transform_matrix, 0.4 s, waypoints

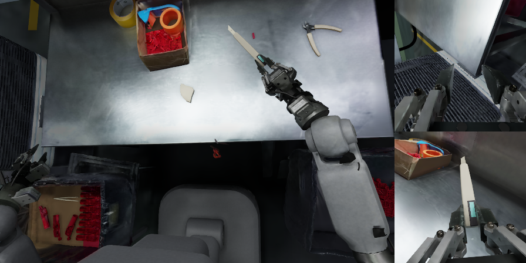R 591 -251 98, 80 50 -33, 60 -72 36, 18. L 317 516 59, 69 26 -68, -66 -17 -73, 40. Camera 301 -206 781, 11 20 -97, 2 -98 -20
right matrix: 0.059 0.599 0.799 0.591 0.485 -0.716 0.501 -0.251 0.872 0.358 -0.333 0.098; gripper: 0.018
left matrix: 0.306 -0.661 0.685 0.317 -0.951 -0.174 0.256 0.516 -0.050 -0.730 -0.682 0.059; gripper: 0.040

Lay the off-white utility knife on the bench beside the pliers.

right matrix: 0.435 0.368 0.822 0.633 0.253 -0.926 0.281 -0.348 0.864 0.086 -0.496 0.073; gripper: 0.000
left matrix: 0.348 -0.764 0.544 0.233 -0.927 -0.191 0.324 0.596 -0.144 -0.616 -0.774 0.017
